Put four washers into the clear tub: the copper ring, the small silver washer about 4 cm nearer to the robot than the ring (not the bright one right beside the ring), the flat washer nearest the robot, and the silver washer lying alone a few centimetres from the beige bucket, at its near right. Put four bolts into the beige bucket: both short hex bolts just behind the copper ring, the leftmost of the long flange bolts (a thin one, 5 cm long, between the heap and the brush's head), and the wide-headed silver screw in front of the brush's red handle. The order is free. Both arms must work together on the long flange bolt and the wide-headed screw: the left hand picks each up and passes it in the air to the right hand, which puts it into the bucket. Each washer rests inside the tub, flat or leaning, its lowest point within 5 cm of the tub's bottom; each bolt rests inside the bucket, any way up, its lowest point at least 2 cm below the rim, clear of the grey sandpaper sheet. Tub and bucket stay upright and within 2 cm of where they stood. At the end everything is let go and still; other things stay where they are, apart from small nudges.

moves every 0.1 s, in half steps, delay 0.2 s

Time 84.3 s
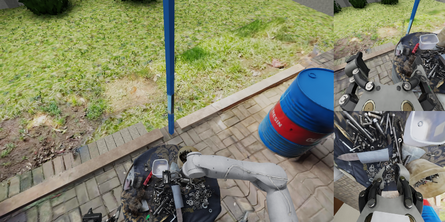C552 R520755317479598498486499599024e613690304 L424732284484529595599503516120e480759183

R619526421498470499500
R617526420498472499500
R606524428498476499500
R595524435498480499500
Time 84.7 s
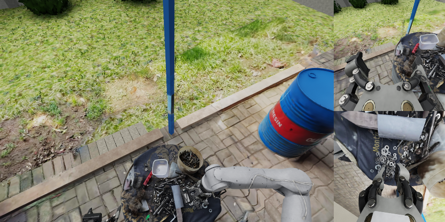C552 R542759301479598494464498593024e635692298 L424732284484529595599503516120e480759183

R572528450497486501500
R558532458497488501500
R535532475498494499500
R516530485498498499500
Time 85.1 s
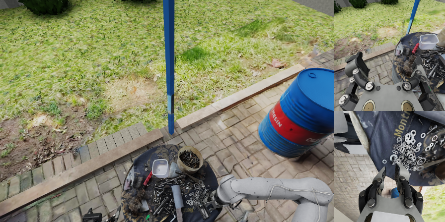C552 R557764290480598491452498588024e649694290 L424732284484529595599503516120e480759183

R507518494
R506508496
R503502499
R503502499e499492502
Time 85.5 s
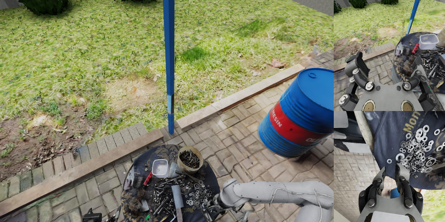C552 R558767288480597490451498587024e652695287 L424732284484529595599503516120e480759183

R503502499
hold
hold
hold
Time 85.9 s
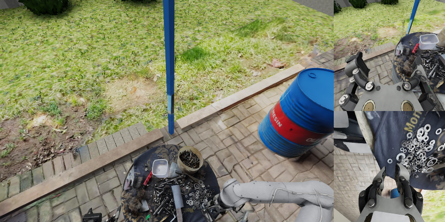C552 R559767288480597490451499587024e652695287 L424732284484529595599503516120e480759183

hold
hold
hold
hold
R497514497498492495500
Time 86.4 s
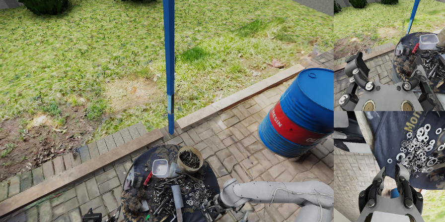C552 R559768288480598490451499587024e651694288 L424732284484529595599503516120e480759183

R493528495493486489500
R494538493492484488500
R496540494493486491500
R498532495496492494500
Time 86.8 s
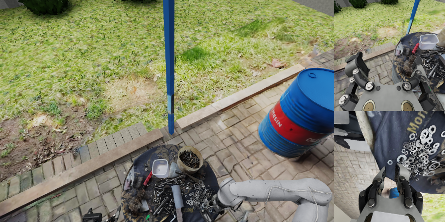C552 R558772288486598486445504584024e647695291 L424732284484529595599503516120e480759183

R498526495
R498516495
R500510496
R501506498
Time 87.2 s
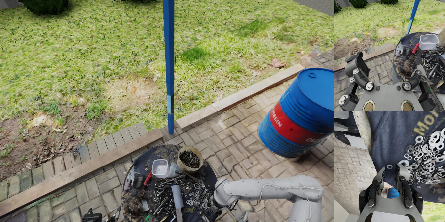C552 R557777287489598484442507582024e644696293 L424732284484529595599503516120e480759183

R501506498
R501504498500500500495
R500502500500500500495
R501502498498500499495
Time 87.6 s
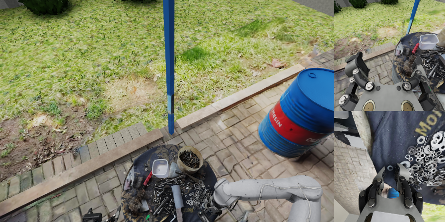C552 R557777287489598484442507581023e644697293 L424732284484529595599503516120e480759183

R501502498498500499495
R500502500500500500495
R500502500500500500495
R501500498500500500495
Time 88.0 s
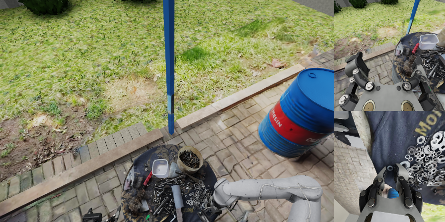C552 R557777287489598484443507582017e644697293 L424732284484529595599503516120e480759183

R501500498500500500495
R501500498500500500495
R502500501500500500495
R502500501500500500495
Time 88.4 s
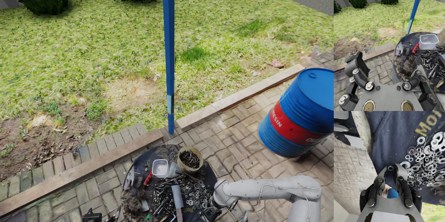C552 R557778287489598484442507581015e644697293 L424732284484529595599503516120e480759183

R500500500500500500508
hold
hold
hold
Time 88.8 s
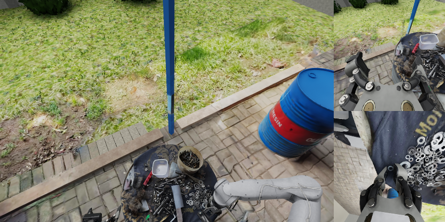C552 R557778287489598484442507581014e644697293 L424732284484529595599503516120e480759183

R501486503
R500472504
R489450519502506501500
R476434530504510501500
R442434553506516502500
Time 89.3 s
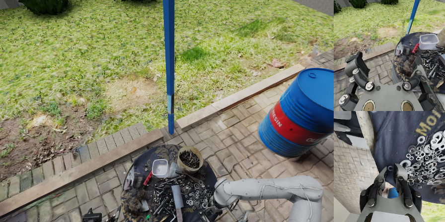C552 R558773287489598482444509582014e642695294 L424732284484529595599503516120e480759183

R415442569506520502500
R395452581507522503500
R386458583507524505500
R382460582505524504500
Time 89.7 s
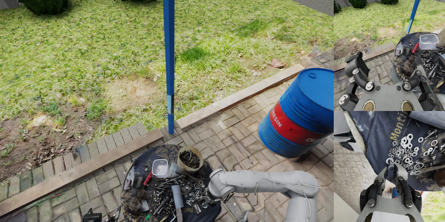C552 R544762299487598487457506590014e632690299 L424732284484529595599503516120e480759183

R380460581504524501500e388466527
R380458581506524502500e382466518
R381458584506524502500
R380460581506524502500
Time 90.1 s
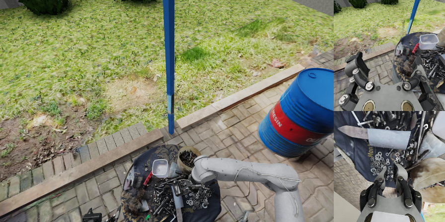C552 R522755316483598492474504596014e612686304 L424732284484529595599503516120e480759183

R379460579506524502500
R384466570503522503500
R393474565503522503500
R412508548503520503500
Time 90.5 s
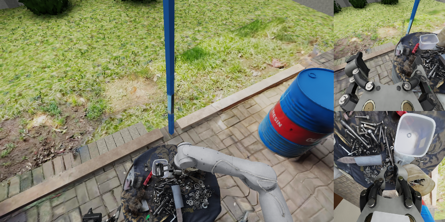C552 R501748333481598497491501600014e588684302 L424732284484529595599503516120e480759183

R426538532501518503500
R452574514500514500500e424538463
R469592503500512500500
R485584499501506498500
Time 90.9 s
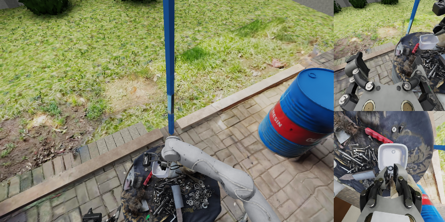C552 R487754341479598501505500600014e569689296 L424732284484529595599503516120e480759183

R489570496
R489546494
R493530495
R494512498
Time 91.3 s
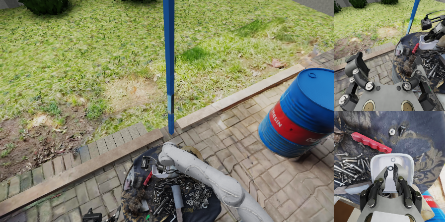C552 R485769342480598502508499600014e563696292 L424732284484529595599503516120e480759183

R494504498
R494498498
R496498499
R497498497
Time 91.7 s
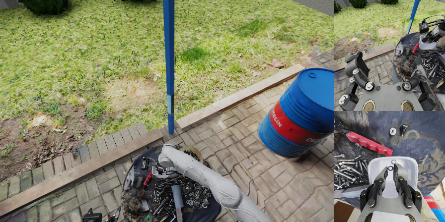C552 R485770342480598502508499600014e561697291 L424732284484529595599503516120e480759183

R497498497
hold
R500496504
hold
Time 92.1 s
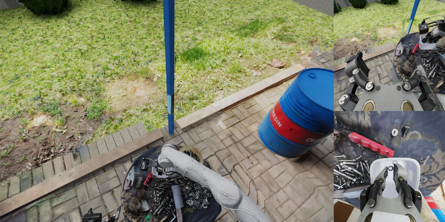C552 R485771341480598502507499600014e561697291 L424732284484529595599503516120e480759183

hold
hold
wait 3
R500500500500502500514
R500500500500502500509
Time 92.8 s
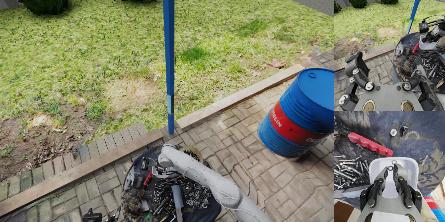C552 R485770341480598502507499600014e561697291 L424732284484529595599503516120e480759183

R500500500500500500505
hold
hold
hold
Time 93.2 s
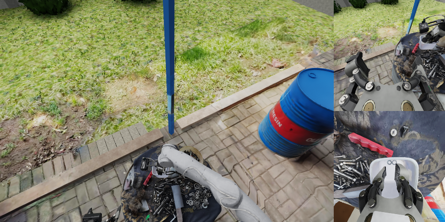C552 R485770341480598502508499600023e562697291 L424732284484529595599503516120e480759183

R503482499
R504464500
R511428500500506500500
R518406498501510498500
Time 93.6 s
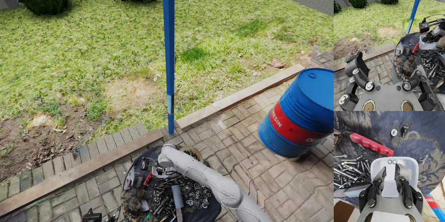C552 R485767341480598502508499600023e564694293 L424732284484529595599503516120e480759183

R534414483503510499500
R550436469502512501500
R579482442499514497500
R596512425499518497500
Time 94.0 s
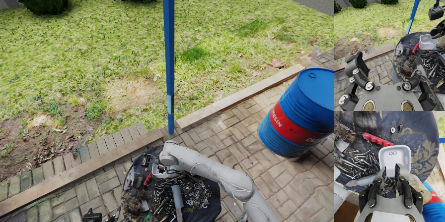C552 R491752337481598504517499599023e576686298 L424732284484529595599503516120e480759183

R608536410499518497500
R611540407500518496500
R605538413498516495500
R594536420497514497500
